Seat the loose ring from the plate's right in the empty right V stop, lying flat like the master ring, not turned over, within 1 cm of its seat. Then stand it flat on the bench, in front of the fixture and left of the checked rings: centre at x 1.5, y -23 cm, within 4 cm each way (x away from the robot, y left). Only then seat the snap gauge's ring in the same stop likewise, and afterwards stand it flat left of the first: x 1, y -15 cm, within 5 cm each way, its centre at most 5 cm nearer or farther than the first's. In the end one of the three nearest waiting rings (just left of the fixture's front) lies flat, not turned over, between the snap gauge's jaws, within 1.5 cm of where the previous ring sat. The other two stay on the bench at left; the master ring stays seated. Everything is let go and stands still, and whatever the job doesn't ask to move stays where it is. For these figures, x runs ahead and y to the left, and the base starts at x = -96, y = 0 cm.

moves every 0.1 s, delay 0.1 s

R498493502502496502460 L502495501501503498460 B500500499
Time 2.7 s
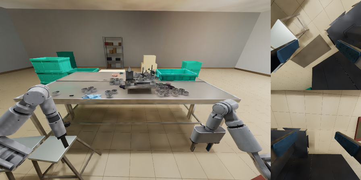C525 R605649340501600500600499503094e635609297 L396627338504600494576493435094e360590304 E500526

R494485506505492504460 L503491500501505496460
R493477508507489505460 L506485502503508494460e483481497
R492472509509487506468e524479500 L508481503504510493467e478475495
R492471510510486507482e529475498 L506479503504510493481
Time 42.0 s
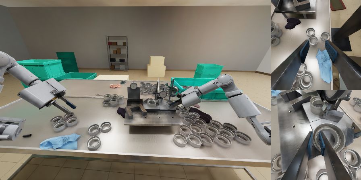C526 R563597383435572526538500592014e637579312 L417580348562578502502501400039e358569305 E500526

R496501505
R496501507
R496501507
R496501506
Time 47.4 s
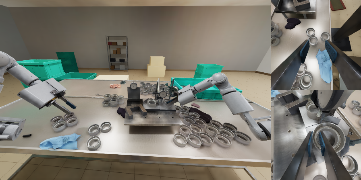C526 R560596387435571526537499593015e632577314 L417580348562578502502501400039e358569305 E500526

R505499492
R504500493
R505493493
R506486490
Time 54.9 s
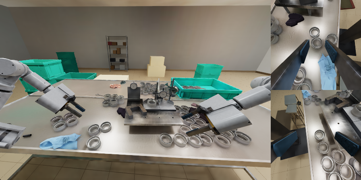C526 R562585328431571516524501597094e670557284 L429594354558581511516502401039e356575304 E500526

L543544498500495499500e497517495
L541538490500498497500e497516495
L533529487499499497500e498513496
L520518489e499508498
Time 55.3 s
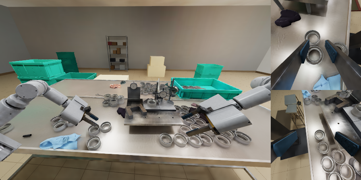C526 R562585328431571516524501597094e670557284 L446610352560579513521501402039e355581302 E500526

L508506495e499503499
hold
hold
hold
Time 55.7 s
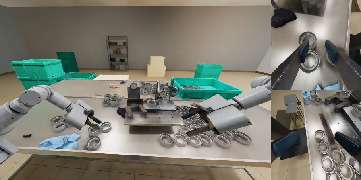C526 R562585328431571516524501597094e670557284 L448611350560579513521501402039e356582302 E500526

hold
L503504502
L506508503
L507509502
L507509502
L506510502500500499500
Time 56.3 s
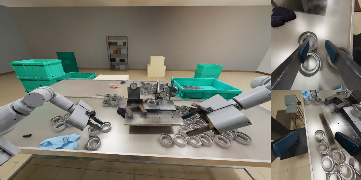C526 R562585328431571516524501597094e670557284 L450614352560579514521501402039e356584302 E500526

L506510502
L505510502
L505510501
L505511501
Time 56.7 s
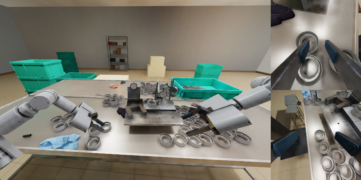C526 R562585328431571516524501597094e670557284 L452618353561578514522501402039e358587302 E500526

L505511501
L504510501e498500499
L503510501e497499499
L501507501
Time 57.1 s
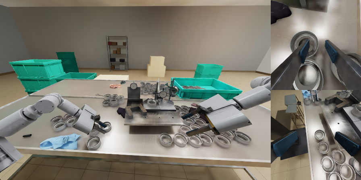C526 R562585328431571516524501597094e670557284 L455622353561578514521501402039e359588302 E500526

L501505500
L501503500500501500461
L500501500500501500461
L500500500500500500472
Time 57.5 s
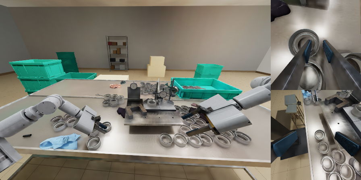C526 R562585328431571516524501597094e670557284 L455624353561578513521501402015e359588302 E500526

L500500500500500500486
L500501500500500500487
L500500500500500500487
L500500500500500500487
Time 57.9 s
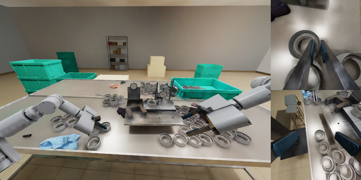C526 R562585328431571516524501597094e670557284 L455624353561578513521501402014e359588302 E500526

L500495500
L500488500
L502475501
L504465502
L506461502
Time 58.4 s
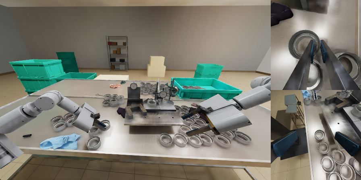C526 R562585328431571516524501597094e670557284 L455615353560579513521501402014e360583305 E500526

L508461502
L511462502
L513462503
L515463504
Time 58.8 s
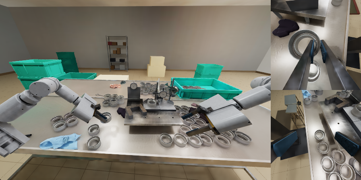C526 R562585328431571516524501597094e670557284 L459599354560579513521501402014e365573310 E500526

L516463504e527486514
L512475502e524498510
L507488501
L503495500
